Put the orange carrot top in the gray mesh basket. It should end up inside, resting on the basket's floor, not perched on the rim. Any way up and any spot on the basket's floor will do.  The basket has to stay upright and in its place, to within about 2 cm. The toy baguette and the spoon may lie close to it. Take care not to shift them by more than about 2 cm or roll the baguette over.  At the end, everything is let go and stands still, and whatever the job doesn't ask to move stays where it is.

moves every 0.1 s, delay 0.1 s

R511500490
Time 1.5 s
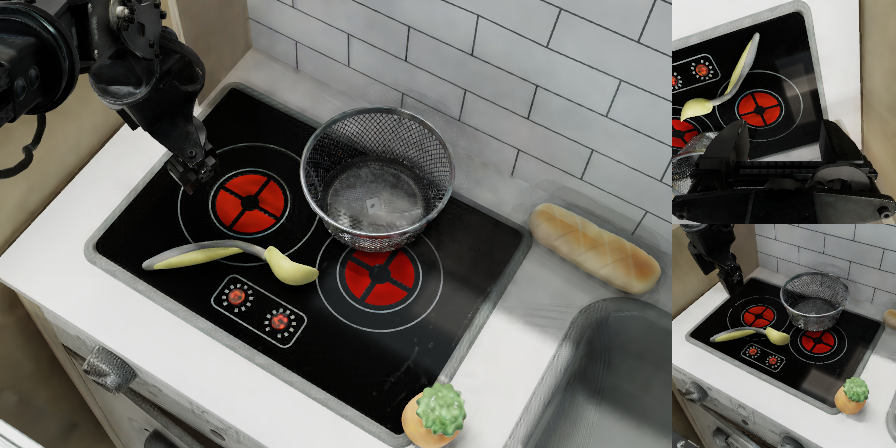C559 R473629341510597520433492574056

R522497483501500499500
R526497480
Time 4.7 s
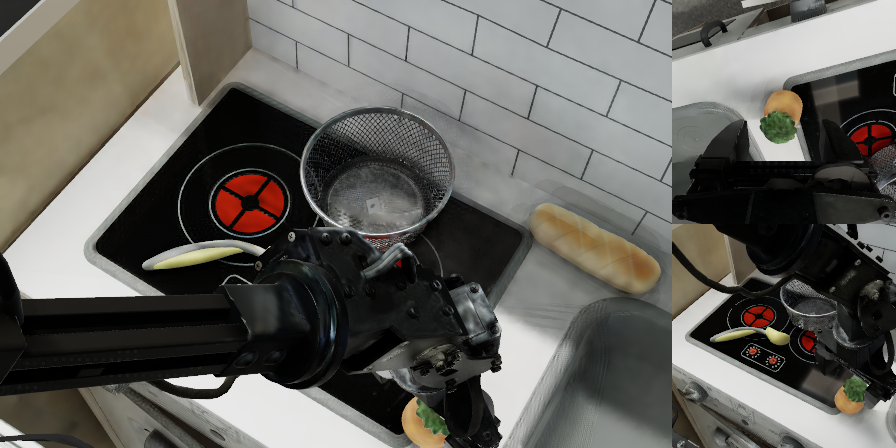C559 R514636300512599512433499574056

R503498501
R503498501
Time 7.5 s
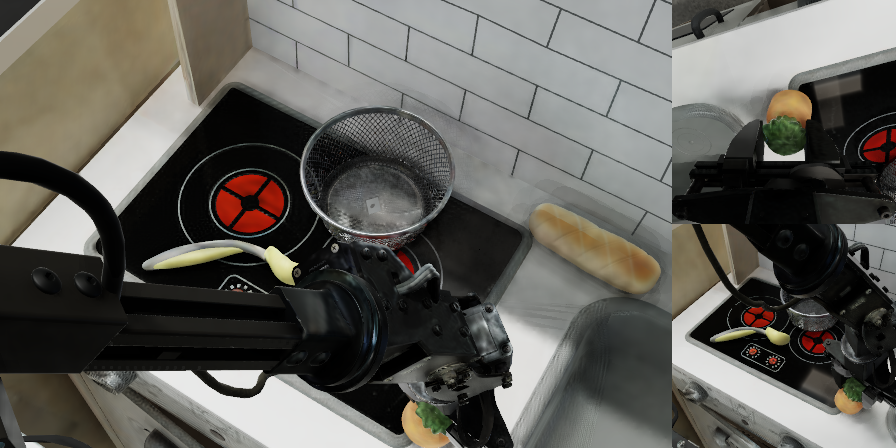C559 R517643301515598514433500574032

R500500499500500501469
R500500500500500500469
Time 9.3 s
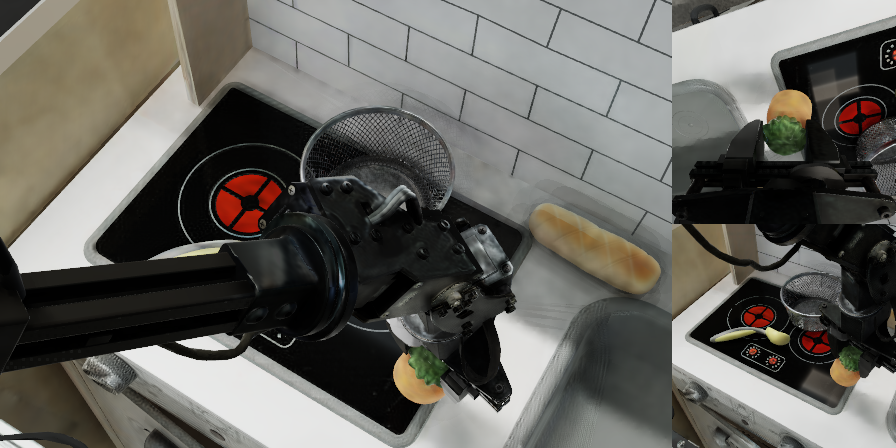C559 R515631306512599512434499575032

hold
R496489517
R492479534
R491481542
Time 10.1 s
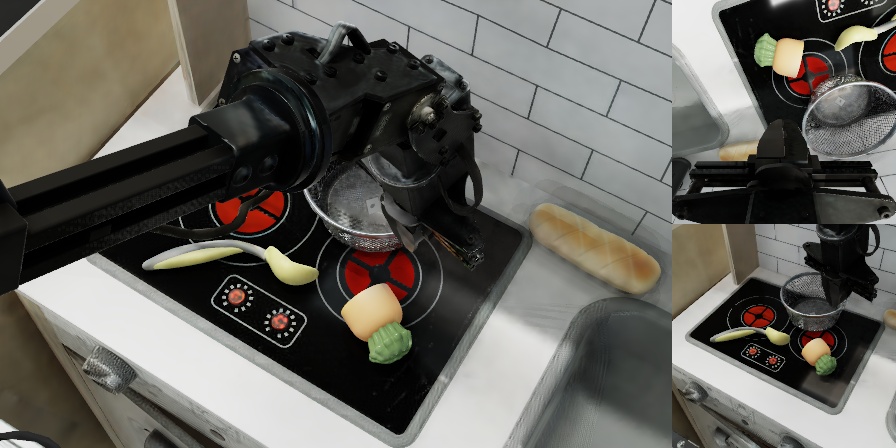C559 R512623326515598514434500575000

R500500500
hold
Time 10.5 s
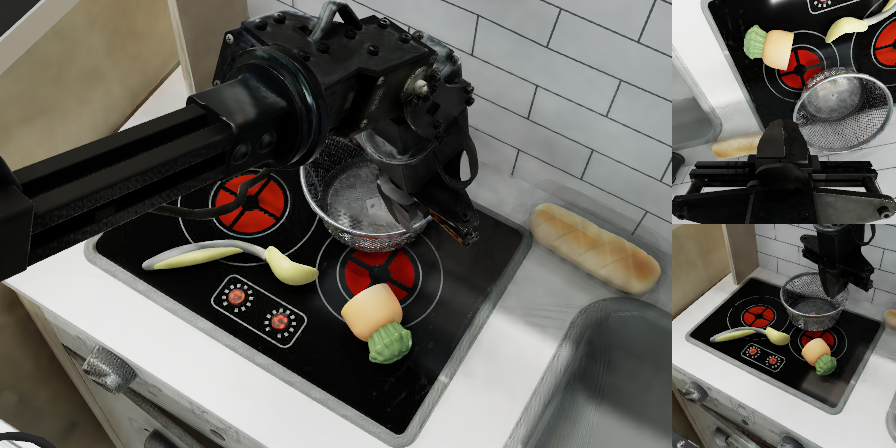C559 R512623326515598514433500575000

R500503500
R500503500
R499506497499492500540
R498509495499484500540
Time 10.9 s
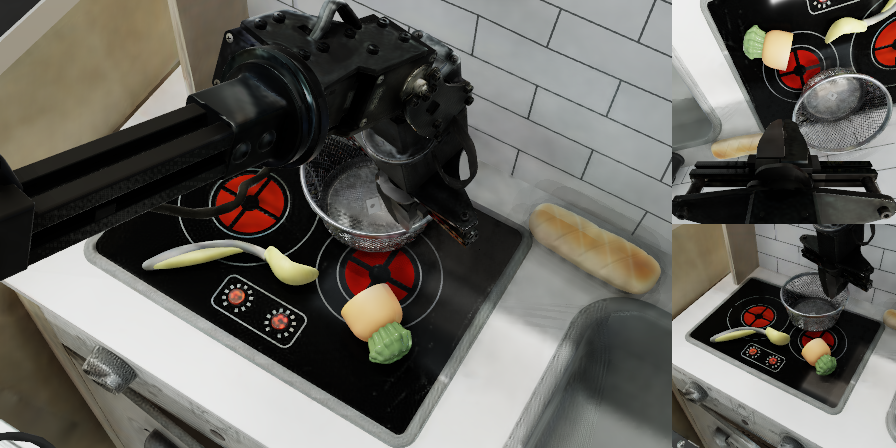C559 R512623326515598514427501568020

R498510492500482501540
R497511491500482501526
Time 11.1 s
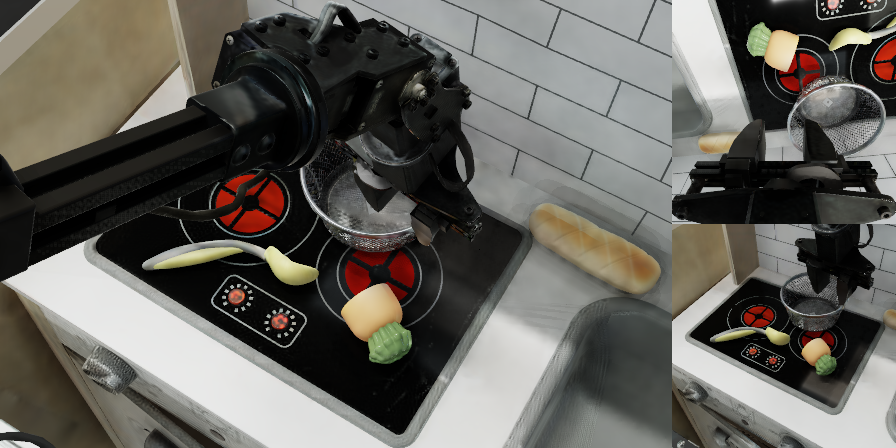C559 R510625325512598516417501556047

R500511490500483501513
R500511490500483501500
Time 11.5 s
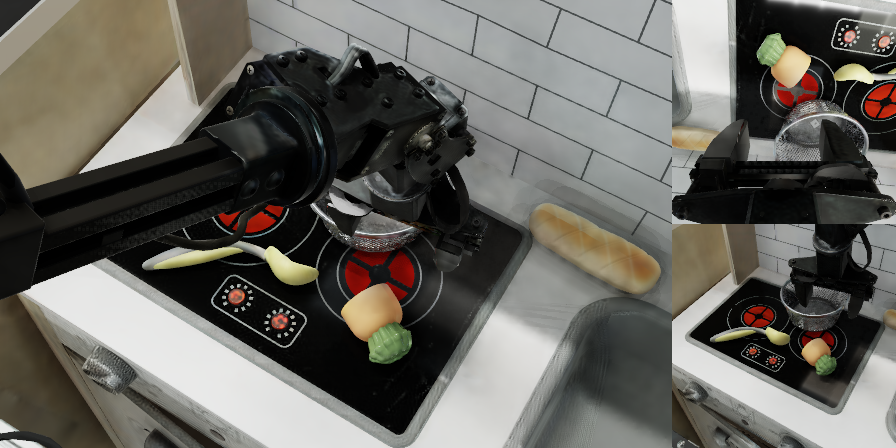C559 R510628323507598519406500533056

R499511490500484501500
R499512490499484501500
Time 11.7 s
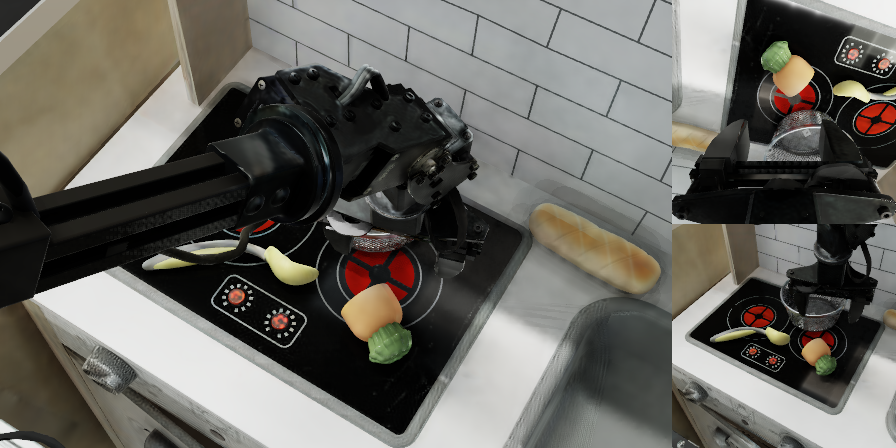C559 R509629322504598520402500520056

R499512490499483501500
R499512490500482501500
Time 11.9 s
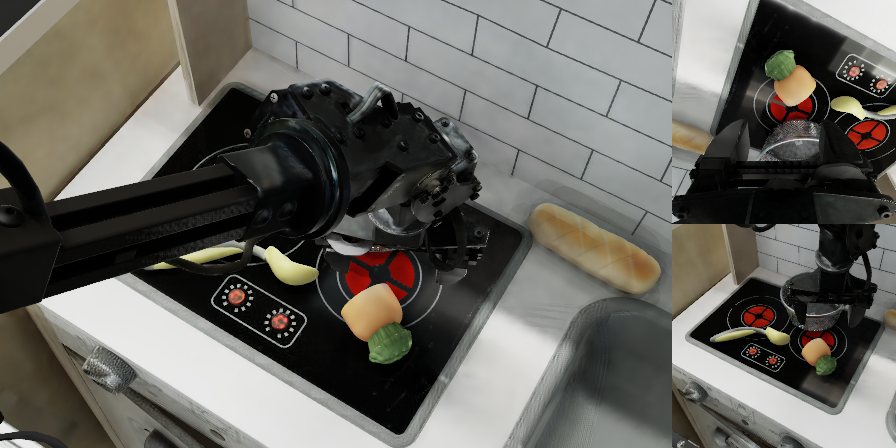C559 R509631320501598520400500505056

R499511490500484501500
R499511490499487501500
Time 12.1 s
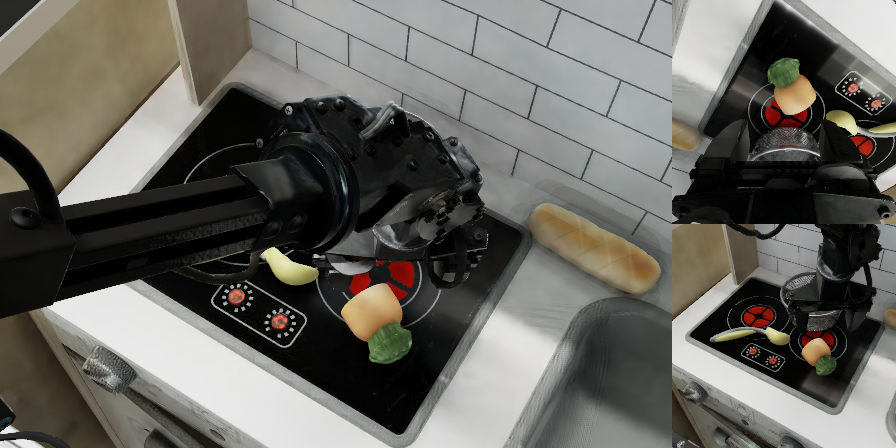C559 R509632319498598520400500491056

R499508492500491501500
R498509493499489501500
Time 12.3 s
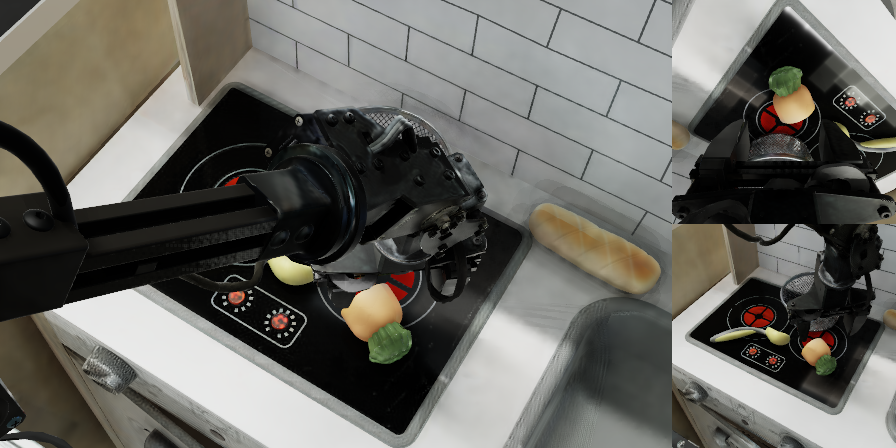C559 R508634318496598520402500480056

R498509493499485501500
R499508494499490502500
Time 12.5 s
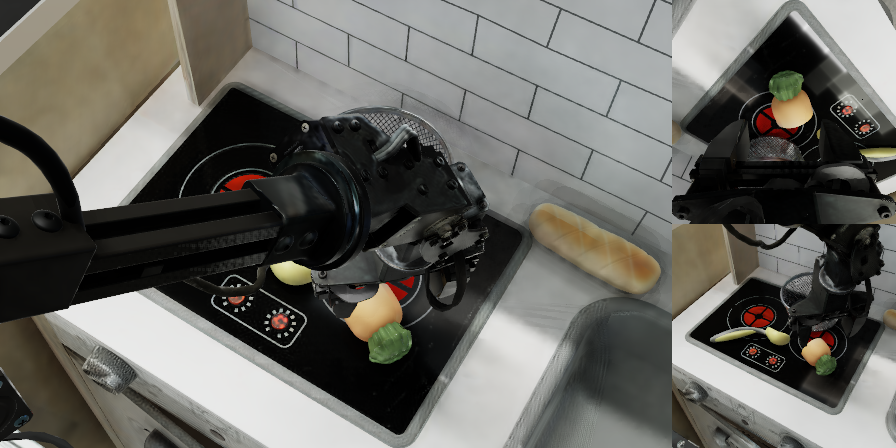C559 R508635318494598519405500469056

R499507495500491502500
R498507495500485502500
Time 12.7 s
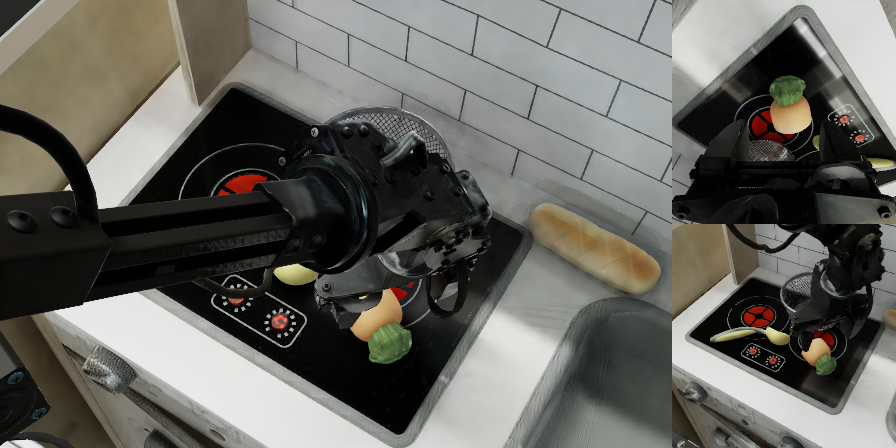C559 R508636317493598519407500463056

R499505496499491501500
R500503497
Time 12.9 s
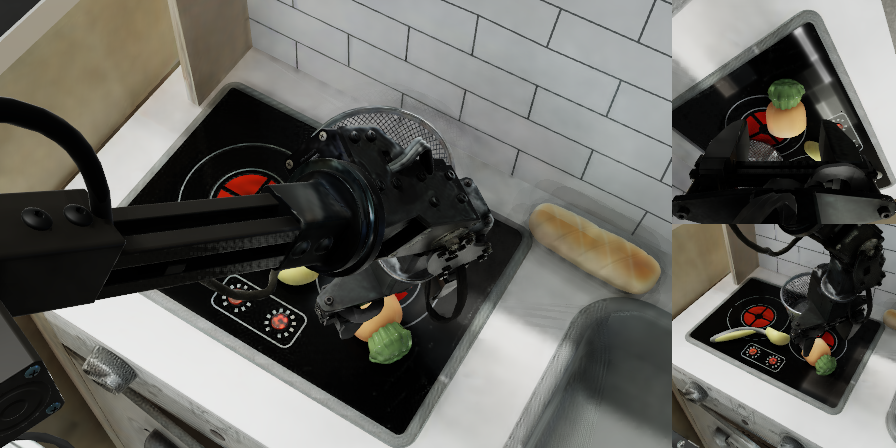C559 R507637317490598517411499455056

R501502497
R500502498
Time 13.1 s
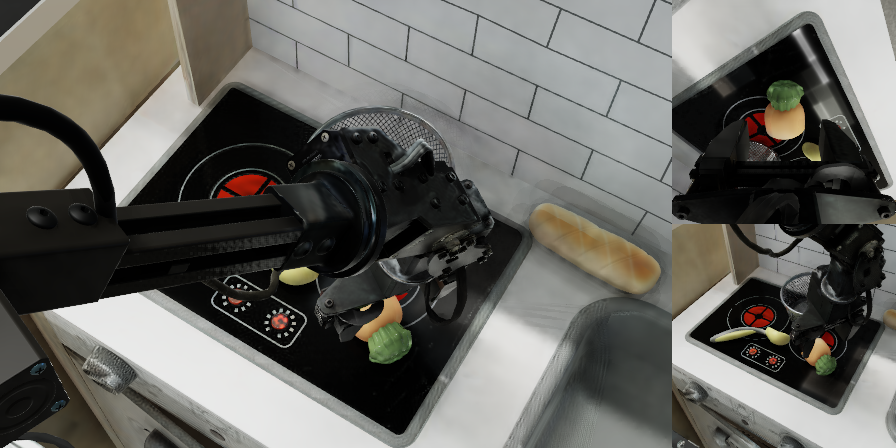C559 R508637317490598517410499455056

R500502498
R500501498
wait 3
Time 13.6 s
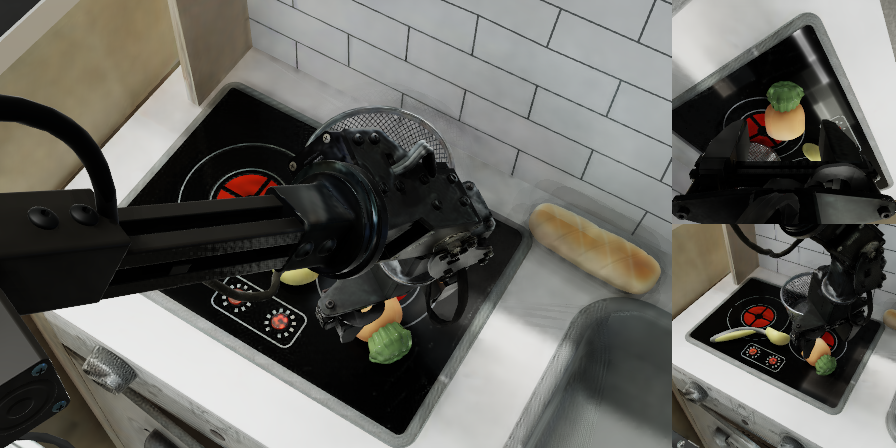C559 R508637316490598517410499456056

hold
R498509500
R498515501
R497517501
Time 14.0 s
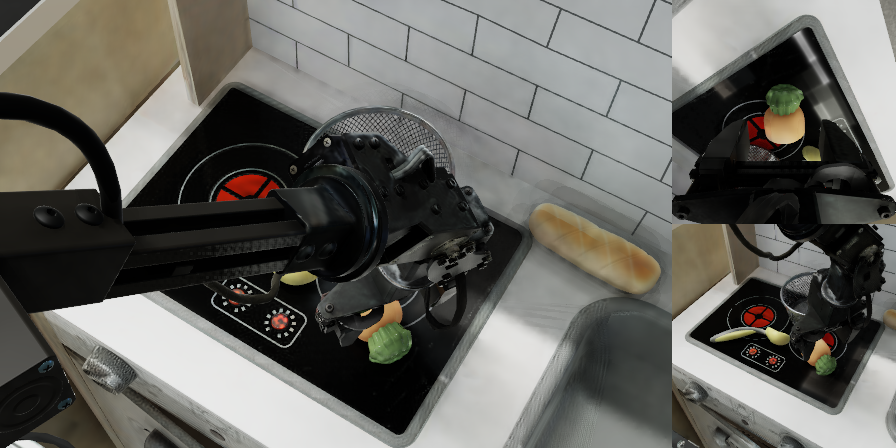C559 R507640316490598517410498457056

R497513502
R497510503
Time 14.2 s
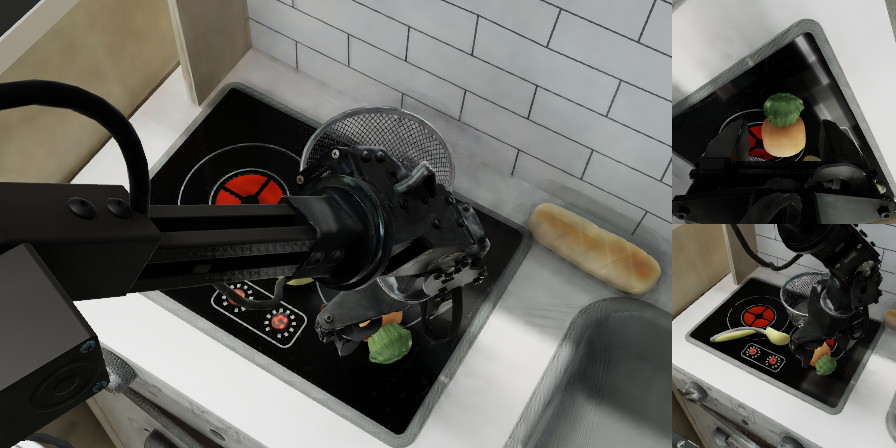C559 R507643316490598517410498457056

R498509503
R498508503
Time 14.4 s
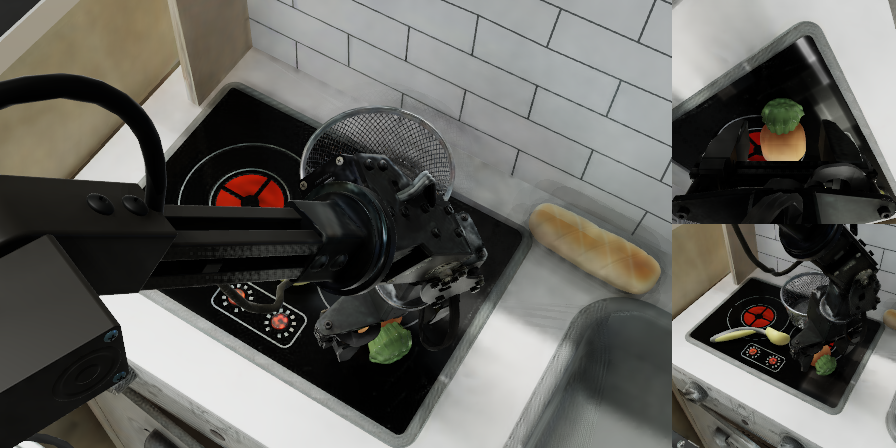C559 R507644316490598517409498458056

R497508502
R497507502
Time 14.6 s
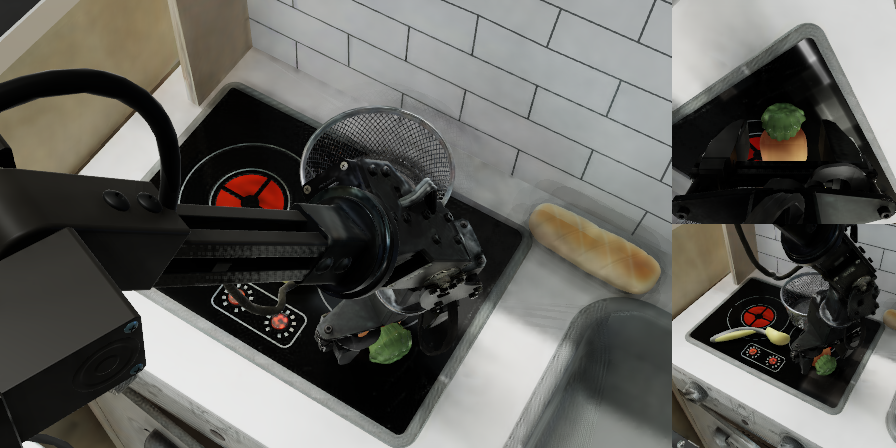C559 R507646316490598517409498458056

R497506503
R497504503
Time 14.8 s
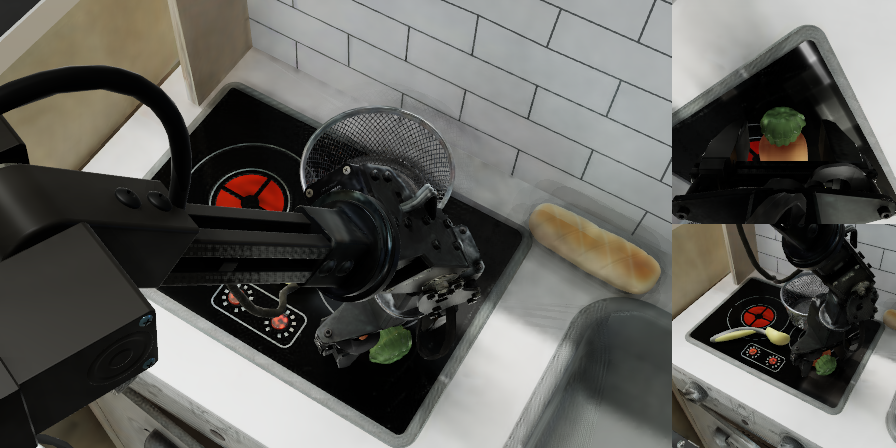C559 R507647316490598517409498458056

R497502503
R497500503
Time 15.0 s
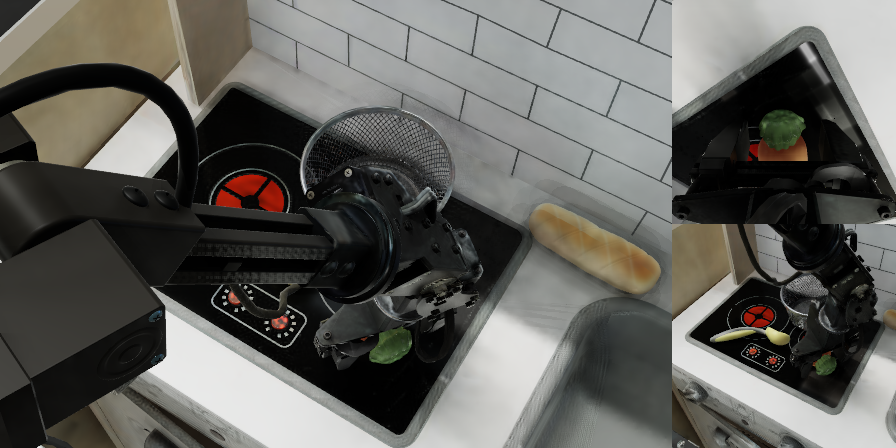C559 R507647316490598517409498458056

R497500503
R498500503
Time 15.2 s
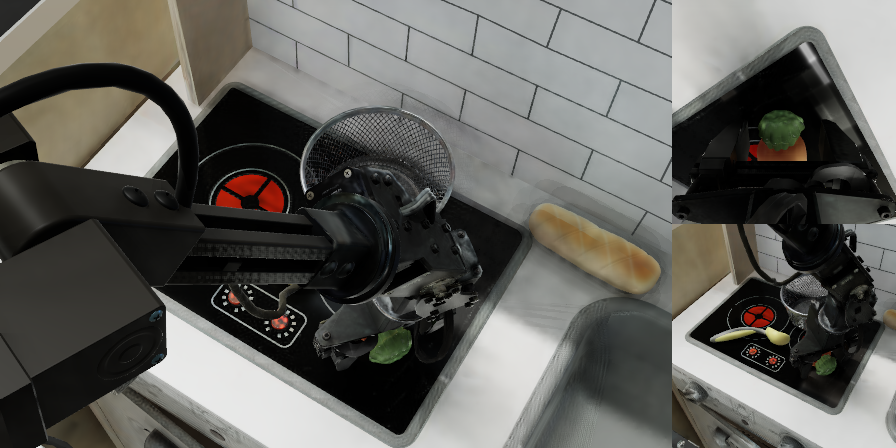C559 R507647316490598517409498458056

R499500503
hold
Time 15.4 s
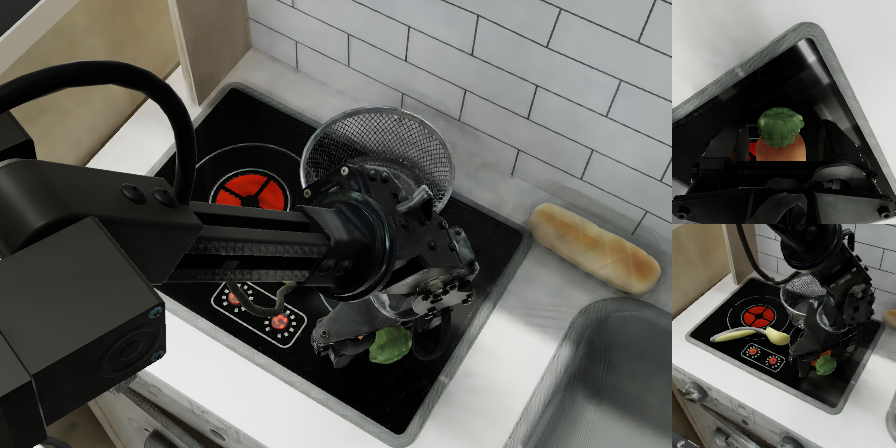C559 R507647316490598517410498457056

hold
hold
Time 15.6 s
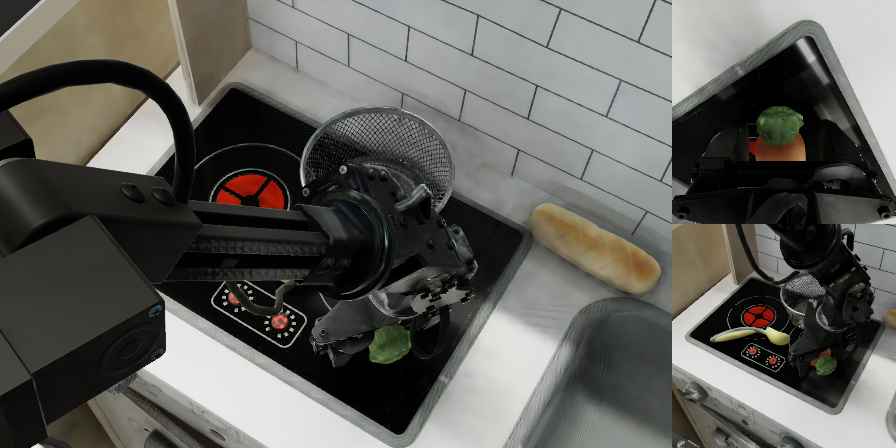C559 R506647316490598517410498457056

hold
R500500500501500500460
R500500500501500500460
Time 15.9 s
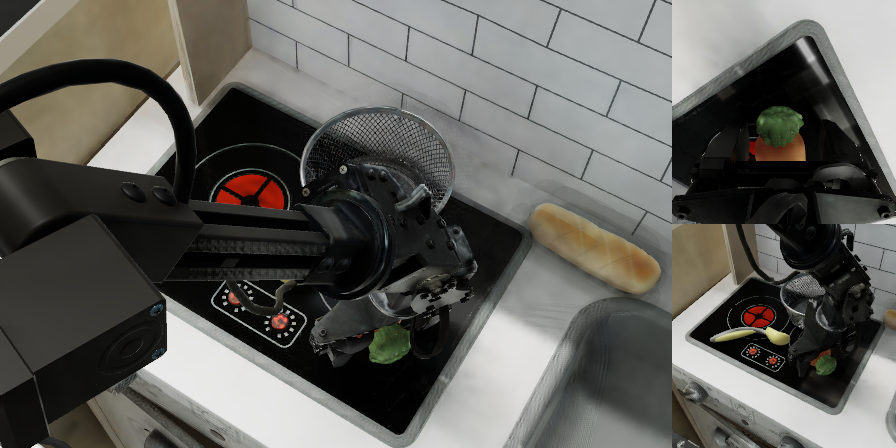C559 R506647317490598517410498457043

R500500500500500500460
R500500499500500501464
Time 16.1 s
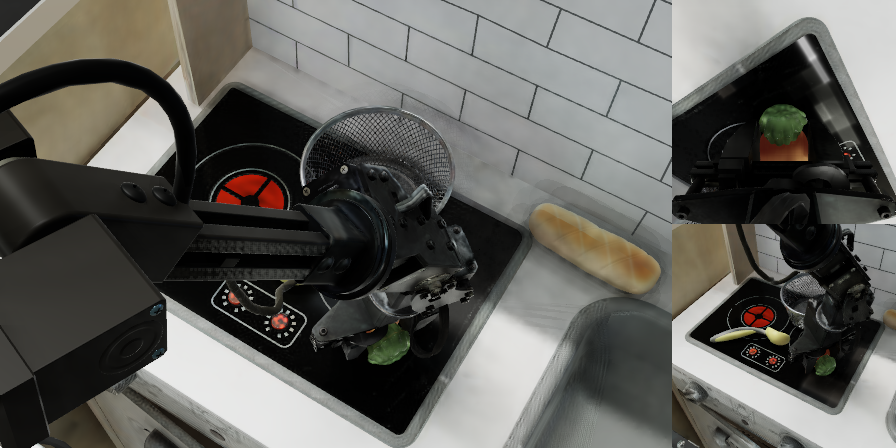C559 R507647317490598518410499457037

R500500499500500500464
R500500499500500500464
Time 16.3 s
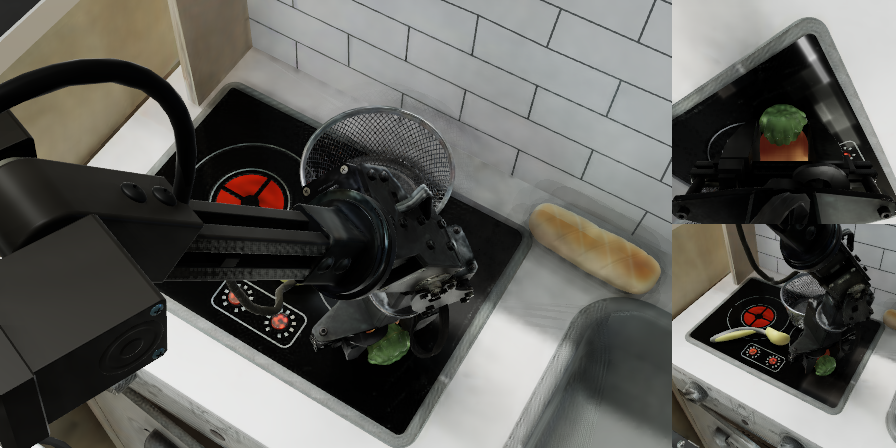C559 R507647317490598518410499457037

R500488500
R500476501
R500464507
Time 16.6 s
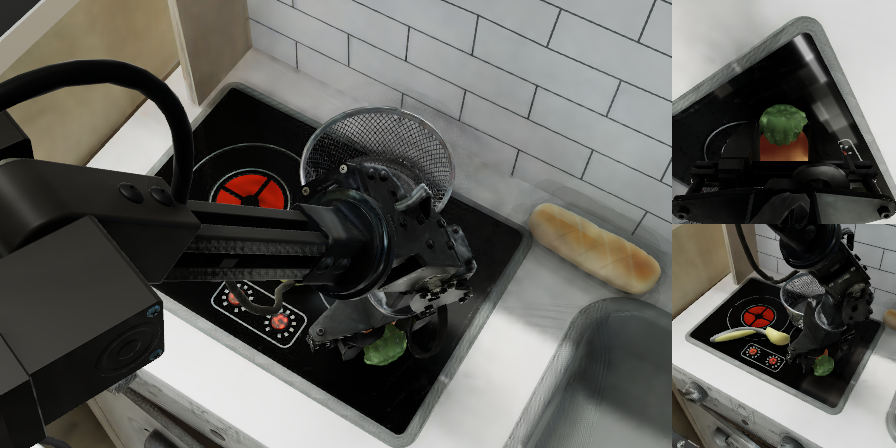C559 R505645316487598516410495457037

R502458515
R503472514
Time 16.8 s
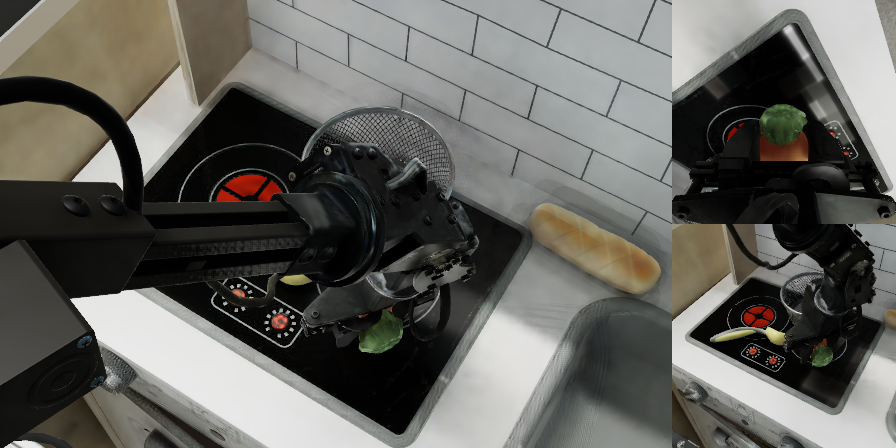C559 R505637318487598516410495458037

R502489506
R502497500
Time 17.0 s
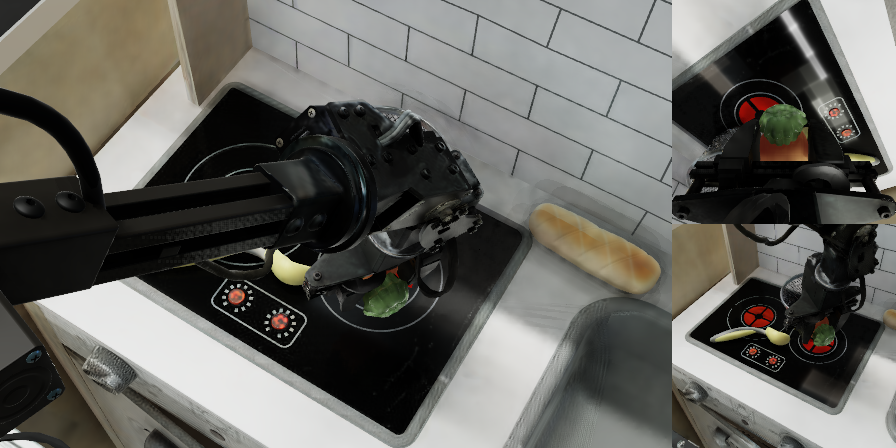C559 R506635320488598518410497457037

R501498500
R501498500
R501497500
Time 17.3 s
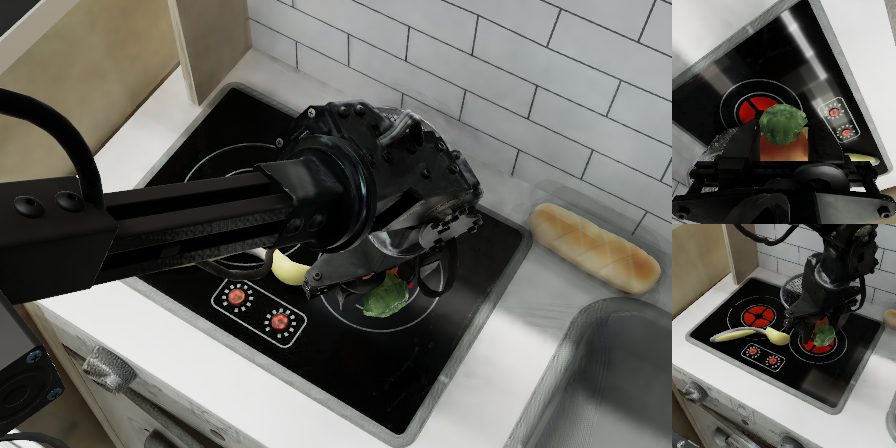C559 R506635320488598517410497457037

R501498500
R501498501
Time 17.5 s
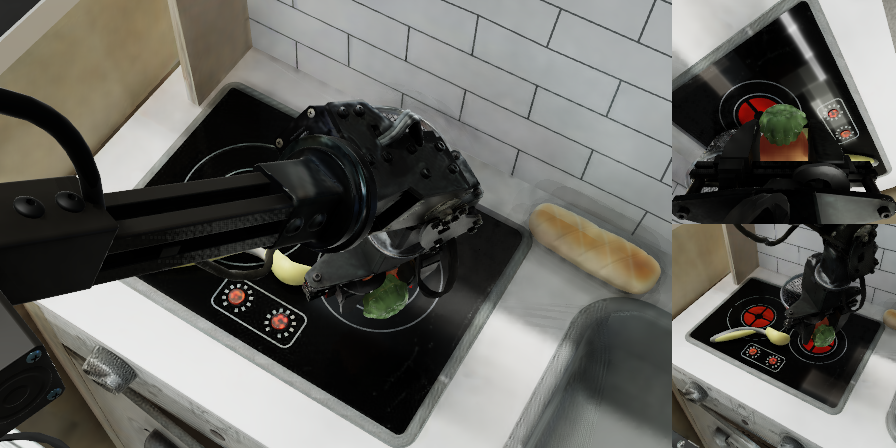C559 R506635320488598517410497456037

R501498501
hold
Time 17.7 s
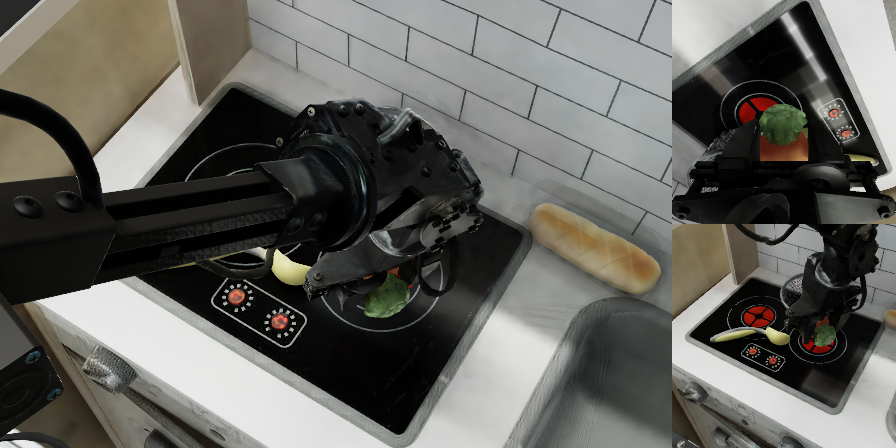C559 R506634320489598517410497456037

hold
hold
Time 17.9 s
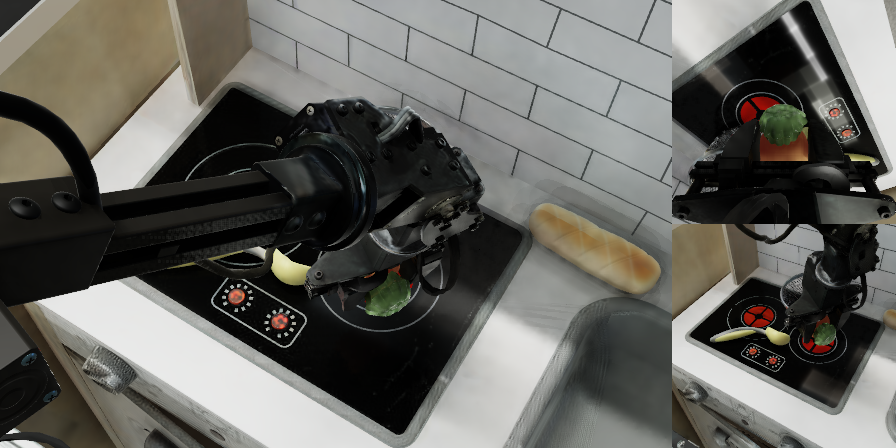C559 R506634320489598517410498456037

hold
R500493513
R501486527
R501484533
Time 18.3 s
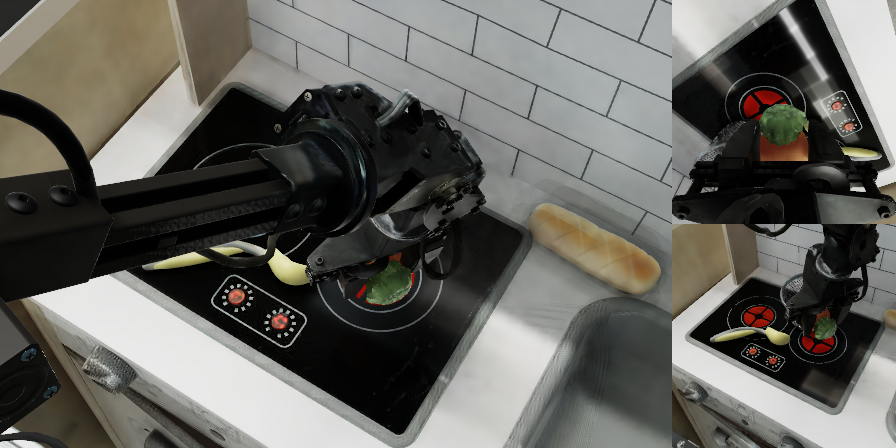C559 R507629327490598518410499457037

R499495534
R498505535
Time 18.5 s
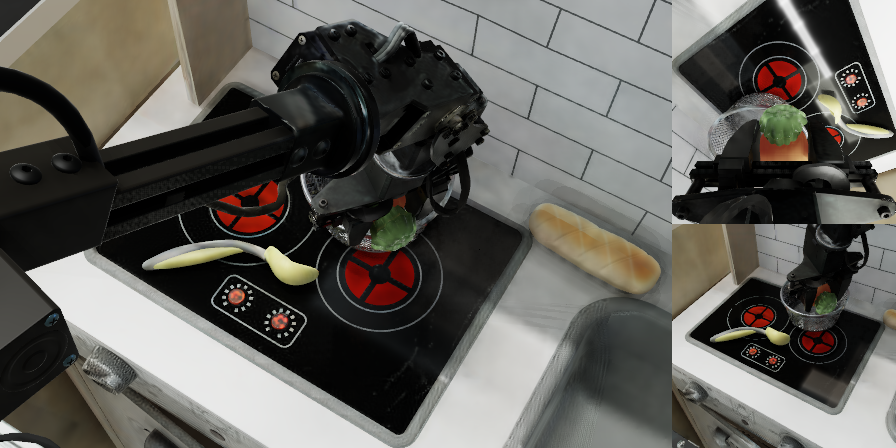C559 R507628332491598519410500457037

R498509526
R499515521
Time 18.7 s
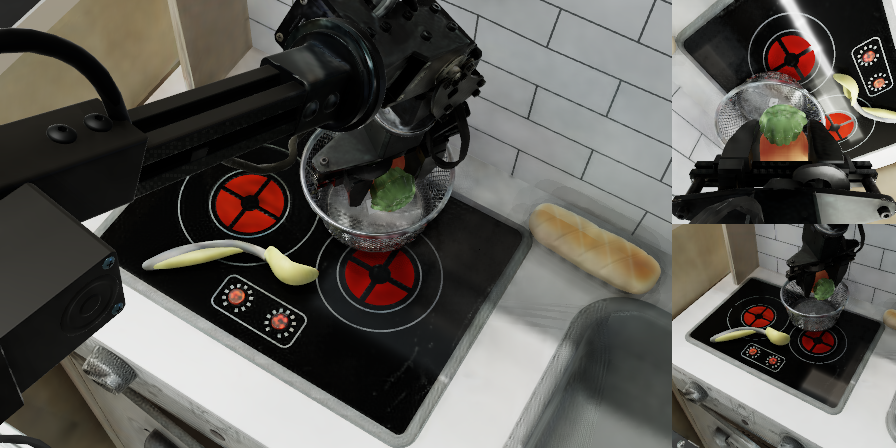C559 R506629338490598518410499456037

R500519518
R500520515
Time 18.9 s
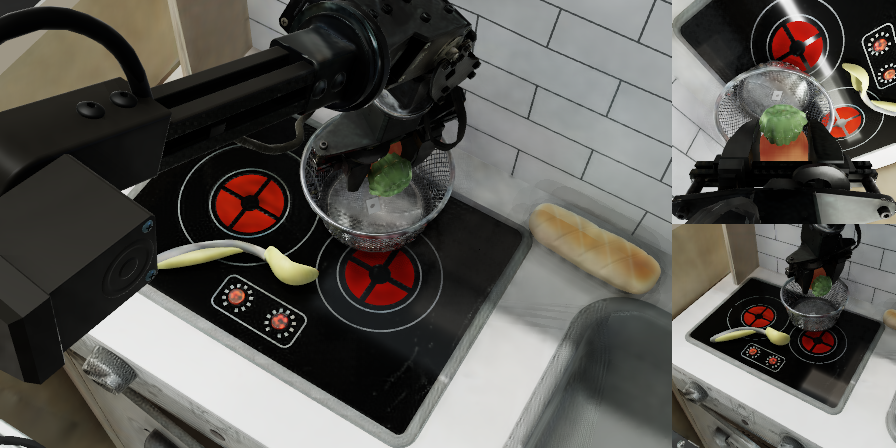C559 R506633342489598517410498456037

R499519508
R500517503
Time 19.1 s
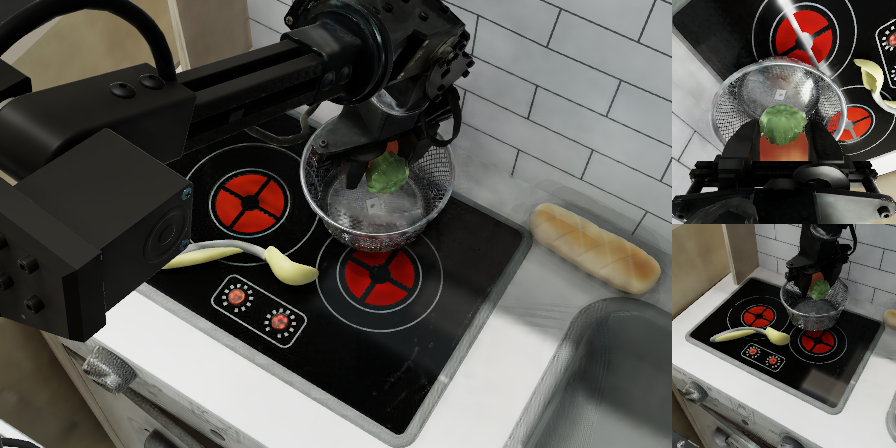C559 R507636343490598517410499456037

R499515501
R499514501
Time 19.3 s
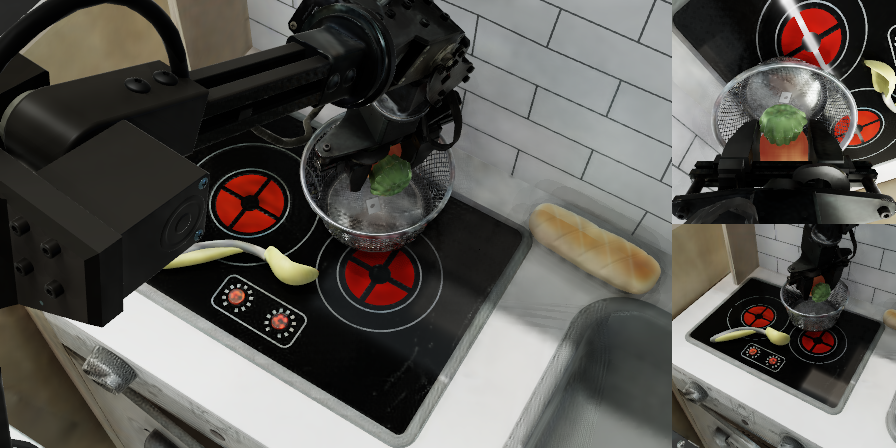C559 R507638343491598517410499456037

R499513501
R498512500
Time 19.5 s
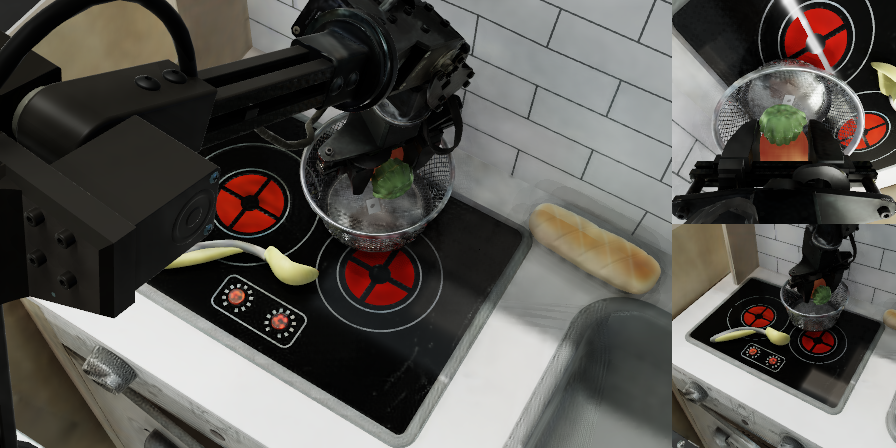C559 R508639344491598517410500457037

R498512500
R498512499
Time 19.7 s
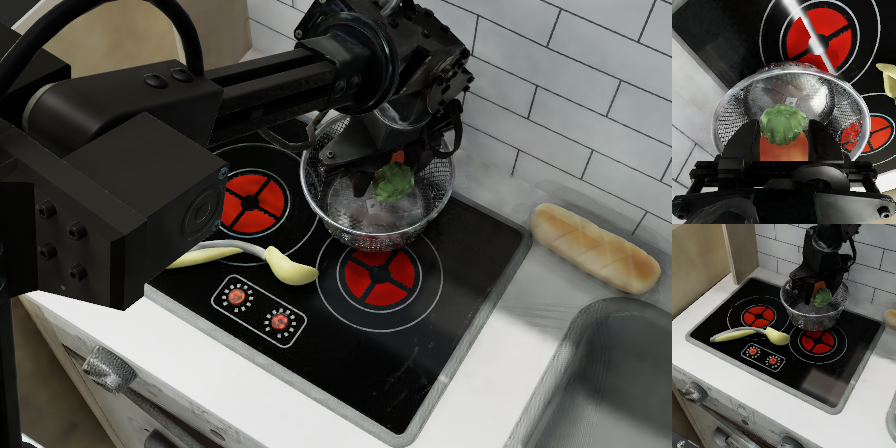C559 R508640344492598518410500457037

R497512498
R497509498
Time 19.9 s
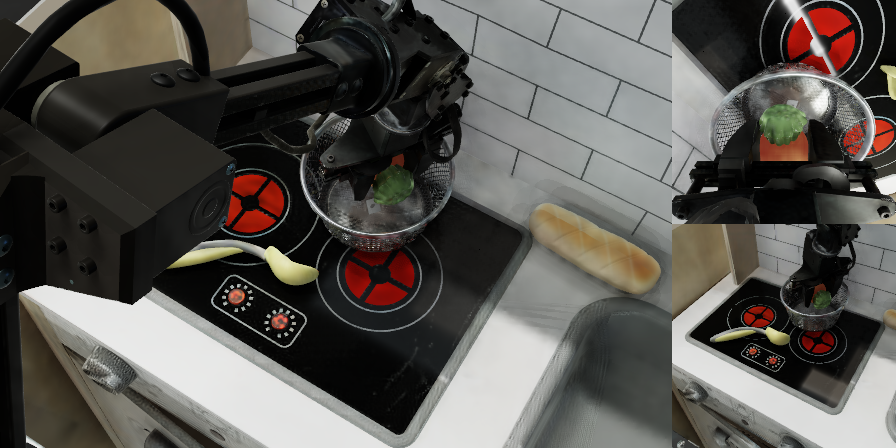C559 R508642344491598517410500457037

R497506499
R497505499
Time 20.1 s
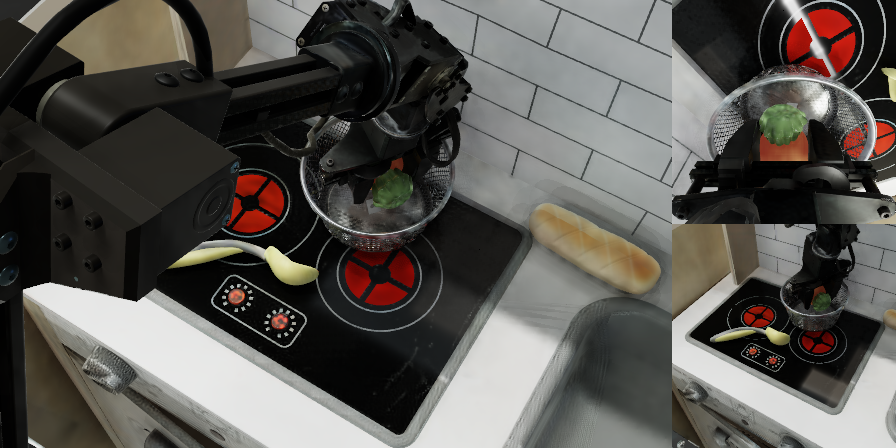C559 R508642344491598517410500457037

R497505499
R498505499
R498504499
